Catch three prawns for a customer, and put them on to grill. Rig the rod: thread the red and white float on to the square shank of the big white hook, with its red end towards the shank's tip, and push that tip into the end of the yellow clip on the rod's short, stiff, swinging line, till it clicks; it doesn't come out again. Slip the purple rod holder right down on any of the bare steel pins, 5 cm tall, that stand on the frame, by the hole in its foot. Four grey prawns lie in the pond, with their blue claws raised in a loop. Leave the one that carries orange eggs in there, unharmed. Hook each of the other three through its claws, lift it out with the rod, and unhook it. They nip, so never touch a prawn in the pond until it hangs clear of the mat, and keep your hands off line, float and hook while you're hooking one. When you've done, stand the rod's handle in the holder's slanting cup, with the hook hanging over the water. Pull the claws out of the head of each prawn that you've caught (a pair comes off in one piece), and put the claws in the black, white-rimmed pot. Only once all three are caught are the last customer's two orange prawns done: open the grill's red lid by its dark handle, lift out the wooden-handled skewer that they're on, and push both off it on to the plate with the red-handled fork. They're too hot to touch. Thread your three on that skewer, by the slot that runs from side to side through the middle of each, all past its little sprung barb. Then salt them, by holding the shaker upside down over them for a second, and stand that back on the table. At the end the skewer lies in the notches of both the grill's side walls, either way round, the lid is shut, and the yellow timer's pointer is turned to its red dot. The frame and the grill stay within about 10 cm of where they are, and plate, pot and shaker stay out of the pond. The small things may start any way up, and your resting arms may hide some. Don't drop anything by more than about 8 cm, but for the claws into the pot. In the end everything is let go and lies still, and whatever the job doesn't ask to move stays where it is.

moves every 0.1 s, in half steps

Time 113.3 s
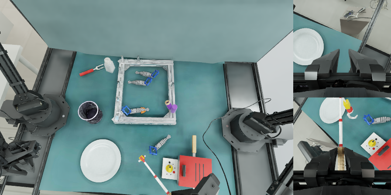C568 R518647225435570529571541557014 L402651244515582444404498471019

R500494507
R501498504
R501496504
R499498506
R500496503
R501496504
R502498503
R501496504
R501496504
R501496504
hold
R501496504
R494496535500508500490
R487494563501516502490
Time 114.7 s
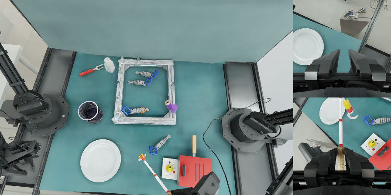C568 R517646227436570530572542556014 L402651244515582444404498471019

R484496588506524501490
R489500571506520501490
R491502570506520501490
R490504576506520501490
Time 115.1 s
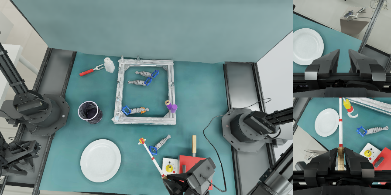C568 R514646239439569539577541548014 L402651244515582444404498471019

R488500590506524501490
R492500572504518499490
R493502570504518499490
R492502574506520501490
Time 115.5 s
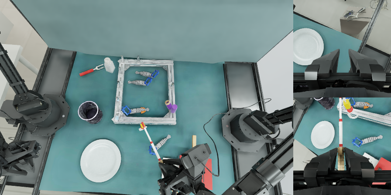C568 R511645251444568547582541540014 L402651244515582444404498471019

R488502587507524500490
R491502570504520499490
R492502569504520499490
R490502573506520501490
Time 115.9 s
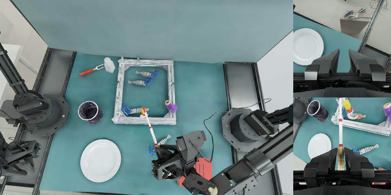C568 R509645263450567554586540531014 L402651244515582444404498471019

R488502587507524500490
R491502570506520501490
R488502567506518501490
R488504570506520501490
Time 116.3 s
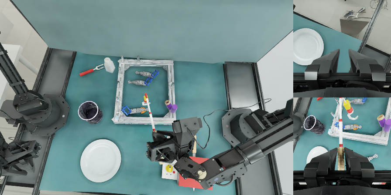C568 R507644276455565561589540522014 L402651244515582444404498471019

R482504582506524501490
R487506565504520499490
R487506565506518498490
R485506569506520498490
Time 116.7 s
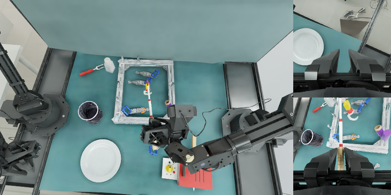C568 R504643288463564567591541512014 L402651244515582444404498471019

R482506582506524498490
R487506565506520498490
R487506565506518498490
R486506571506520498490
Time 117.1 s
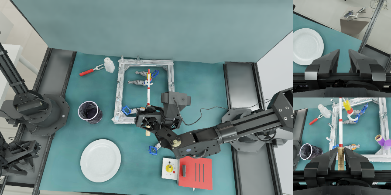C568 R501643299471562573591541502014 L402651244515582444404498471019

R485506582506522498490
R489506564506518498490
R489504564506518498490
R486504564506518498490
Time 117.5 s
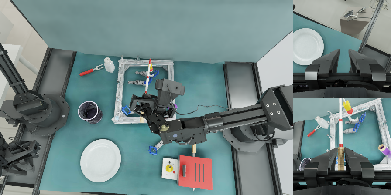C568 R499642311479560577591542492014 L402651244515582444404498471019

R487506568506518498490
R490504566506518498490
R493504543503512498490
R496510531503508498490
